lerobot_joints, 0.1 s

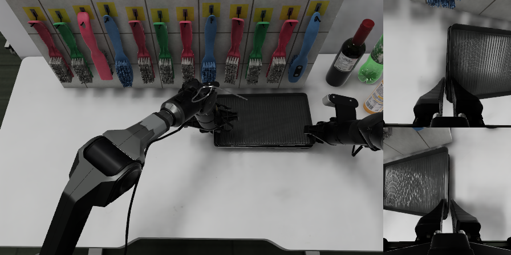R joints -7 113 -56 48 25 -48, 401 -296 40, 41 29 -87, 1 -95 -31, 14. L joints -37 138 -112 -3 54 -39, 415 -26 34, 14 -19 -97, 4 -98 20, 14. Camera -6 -2 853, 46 4 -89, 3 -100 -3
{"right_j1.pos": -7.3, "right_j2.pos": 112.6, "right_j3.pos": -55.9, "right_j4.pos": 47.6, "right_j5.pos": 24.8, "right_j6.pos": -48.1, "right_grip.pos": 14, "left_j1.pos": -37.1, "left_j2.pos": 138.0, "left_j3.pos": -111.8, "left_j4.pos": -3.4, "left_j5.pos": 54.1, "left_j6.pos": -38.5, "left_grip.pos": 14}

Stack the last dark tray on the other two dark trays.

{"right_j1.pos": -7.3, "right_j2.pos": 112.6, "right_j3.pos": -55.9, "right_j4.pos": 47.6, "right_j5.pos": 24.8, "right_j6.pos": -48.1, "right_grip.pos": 13, "left_j1.pos": -36.9, "left_j2.pos": 138.0, "left_j3.pos": -112.3, "left_j4.pos": -4.2, "left_j5.pos": 54.8, "left_j6.pos": -37.3, "left_grip.pos": 19}
